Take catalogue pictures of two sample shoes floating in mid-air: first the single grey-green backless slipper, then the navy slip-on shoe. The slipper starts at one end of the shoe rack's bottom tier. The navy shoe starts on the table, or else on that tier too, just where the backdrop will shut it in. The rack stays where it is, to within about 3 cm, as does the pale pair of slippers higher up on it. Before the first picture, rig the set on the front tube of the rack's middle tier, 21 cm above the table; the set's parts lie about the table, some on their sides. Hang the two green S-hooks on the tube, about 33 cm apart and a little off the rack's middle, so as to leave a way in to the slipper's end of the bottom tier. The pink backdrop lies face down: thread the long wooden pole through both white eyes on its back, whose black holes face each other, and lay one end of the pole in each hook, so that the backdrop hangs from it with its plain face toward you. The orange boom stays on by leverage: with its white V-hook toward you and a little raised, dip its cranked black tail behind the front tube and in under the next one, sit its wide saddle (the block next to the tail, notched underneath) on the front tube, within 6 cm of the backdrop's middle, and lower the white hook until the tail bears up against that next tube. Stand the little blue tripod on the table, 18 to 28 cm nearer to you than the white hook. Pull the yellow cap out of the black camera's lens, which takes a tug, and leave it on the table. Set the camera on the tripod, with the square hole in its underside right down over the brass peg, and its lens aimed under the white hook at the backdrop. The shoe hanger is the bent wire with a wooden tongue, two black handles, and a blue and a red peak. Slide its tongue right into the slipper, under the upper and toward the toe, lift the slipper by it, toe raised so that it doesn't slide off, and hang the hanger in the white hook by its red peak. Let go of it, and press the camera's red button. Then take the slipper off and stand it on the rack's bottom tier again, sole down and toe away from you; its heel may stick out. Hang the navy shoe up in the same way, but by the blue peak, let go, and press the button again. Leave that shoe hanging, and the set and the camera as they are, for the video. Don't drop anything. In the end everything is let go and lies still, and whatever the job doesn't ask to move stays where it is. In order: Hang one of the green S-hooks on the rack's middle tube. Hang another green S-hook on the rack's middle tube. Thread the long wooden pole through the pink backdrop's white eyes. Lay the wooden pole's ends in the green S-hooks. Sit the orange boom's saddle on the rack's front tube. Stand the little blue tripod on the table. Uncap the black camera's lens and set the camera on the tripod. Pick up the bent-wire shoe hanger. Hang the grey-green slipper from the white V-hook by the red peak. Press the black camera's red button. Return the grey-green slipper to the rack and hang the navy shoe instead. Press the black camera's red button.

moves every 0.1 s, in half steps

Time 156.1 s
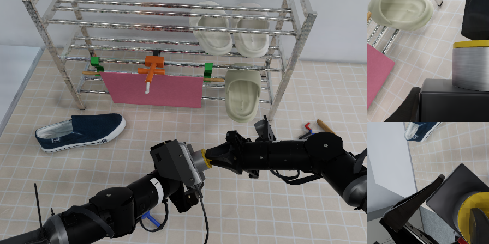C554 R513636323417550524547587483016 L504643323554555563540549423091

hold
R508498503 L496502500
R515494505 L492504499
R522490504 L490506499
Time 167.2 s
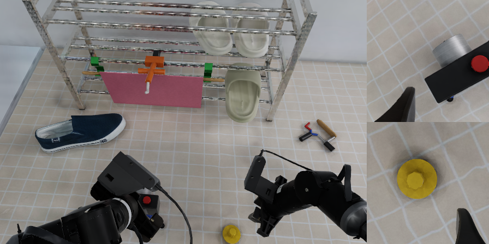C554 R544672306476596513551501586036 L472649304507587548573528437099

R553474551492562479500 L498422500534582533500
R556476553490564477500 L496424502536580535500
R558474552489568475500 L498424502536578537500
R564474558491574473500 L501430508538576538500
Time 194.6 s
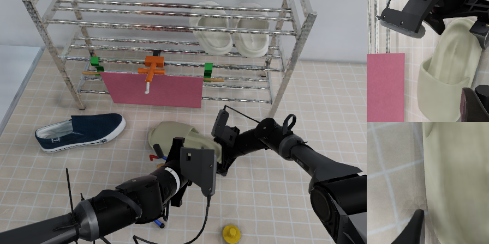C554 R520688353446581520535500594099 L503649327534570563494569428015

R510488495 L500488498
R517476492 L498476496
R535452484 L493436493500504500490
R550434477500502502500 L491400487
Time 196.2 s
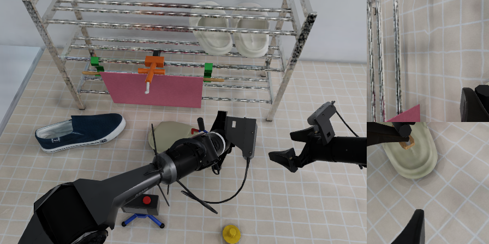C554 R564655342440565546573521565099 L528661353537571560489567427015

R560454478498528524500 L507488505
R539468484498520518500 L505488506
R515482490499510512500 L504488504
R501492494499506508500 L504490504
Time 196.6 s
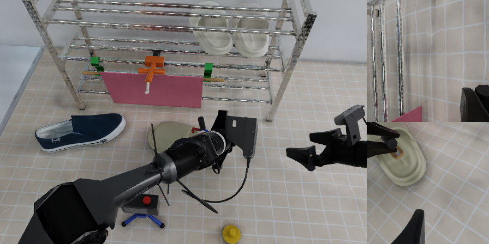C554 R572650340440561553578527557099 L529660353538570560490568428015

R495496494 L502492502
R494496497 L500494502
R494496499
R496496498
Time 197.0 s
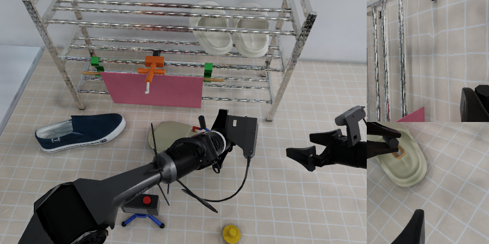C554 R571650339440560553578528556099 L529659354538570561489569428015

R496498498
hold
hold
hold
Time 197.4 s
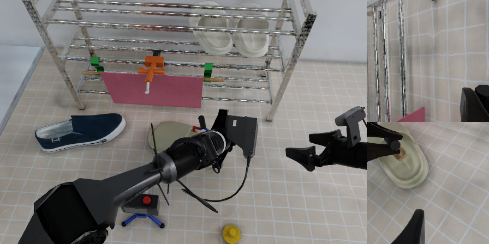C554 R571650339440559553578529556099 L529659354538569561489569428015

hold
L494508503500498500490
L491518507500496500490
L477526512
L463536514498494502490
L451538513496496502490
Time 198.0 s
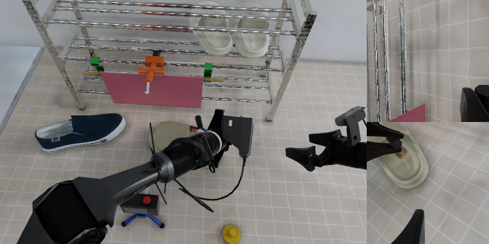C554 R571650339440559553578529556099 L526662356538569562490569429015

L441530516
L437522517
L437518515
L458514506
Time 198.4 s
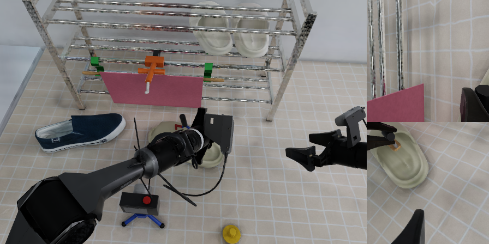C554 R571650339440559553578529556099 L517665360536569562490569429015

L464514504
L466514503
L468514501
L470512503
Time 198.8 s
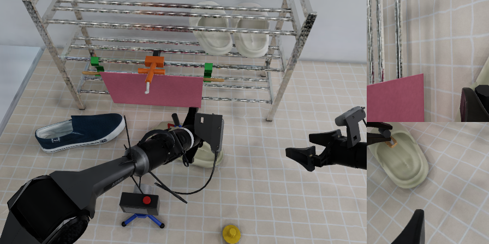C554 R571650339440559553578529556099 L511666361537569562490570429015

L474512501
L482510498
L483510496
L484510498
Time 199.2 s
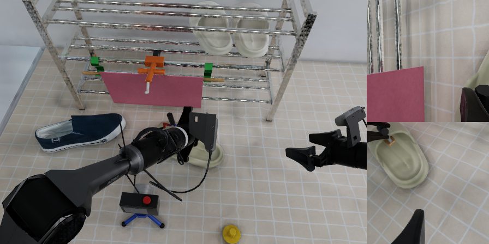C554 R571650339440559553578529556099 L508667363537569562490570429015

L482508498
L482510498
L482510498
L485510495
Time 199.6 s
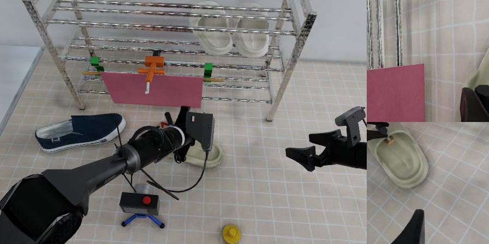C554 R571650339440559553578529556099 L506667363538569562490570429015

L487510495
L489510493
L491510493
L491510493
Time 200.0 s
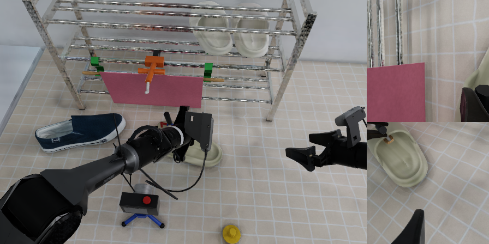C554 R571650339440559553578529556099 L506667363538568562490570429015

L491510493
L493508495
L496506496
hold
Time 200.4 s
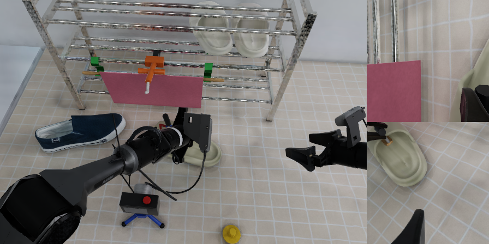C554 R571650339440559553578529556099 L505668363537569562491569428015

hold
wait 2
L500492500500498504490
L502486500503498508490
L504474500506498516490
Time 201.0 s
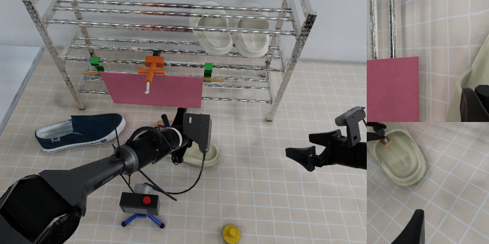C554 R571650339440559553578529556099 L504668362535571562490568427015

L510462499508500521490
L516450498514500535490
L522440498519502544490
L522428498521502550490
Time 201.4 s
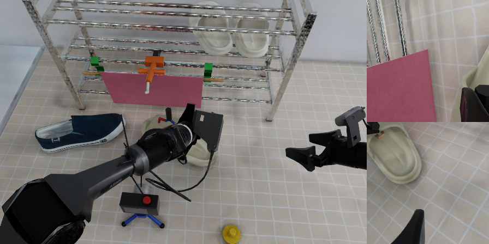C554 R571650339440559553578529556099 L506661361521572566477569431015

L520428498519500552490
L501428490520502554490
L482426484522506554490
L457438472521510552490
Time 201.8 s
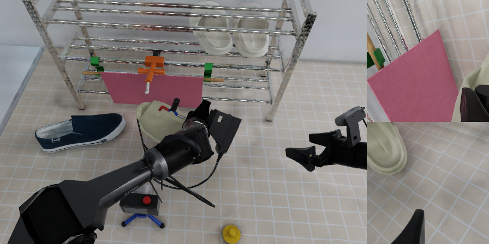C554 R571650339440559553578529556099 L505652359502570572457565438015

L440444466521514548490
L436448464520514540490
L438456468518514536490
L455466476515510529490
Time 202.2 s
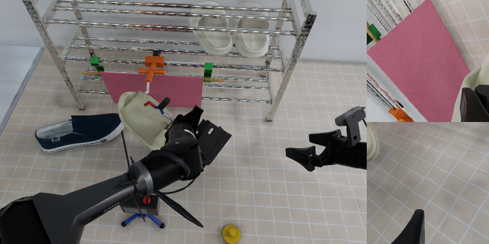C554 R571650339440559553578529556099 L495646353494564577440559446015

L470472485512508521490
L485478493509506513490
L496480498507504509490
L500482500507504507490
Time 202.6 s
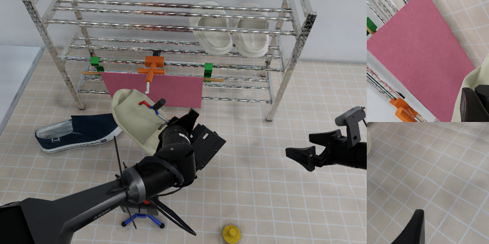C554 R571650339440559553578529556099 L492645351492562578436557449015

L502482500507504505490
L502482502507504505490
L502484502507504505490
L502486502504502504490
L500490502
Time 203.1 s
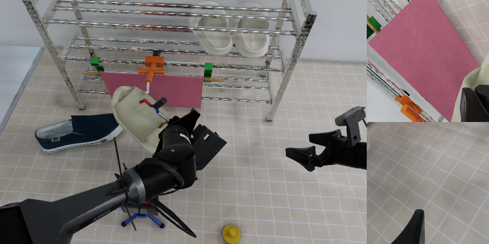C554 R571650339440559553578529556099 L492644351492560580434557451015

L500494502
L500494502
L502494502
L502496502
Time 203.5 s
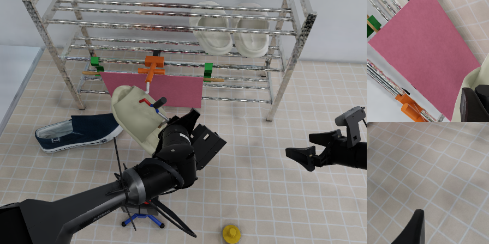C554 R571650339440559553578529556099 L492643352492560580434557451015

hold
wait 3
L499500508
L500500516
L497500530
